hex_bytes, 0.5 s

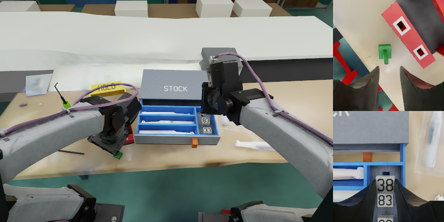R 159 470 410, -1 67 74, 100 2 -1, 26. L -164 557 291, -35 90 26, 40 -11 91, 31. Camera 628, 2 77 64, 100 -2 0

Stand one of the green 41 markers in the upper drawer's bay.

8258007DB8028097FCFFF7E78008277ED83C833A1F
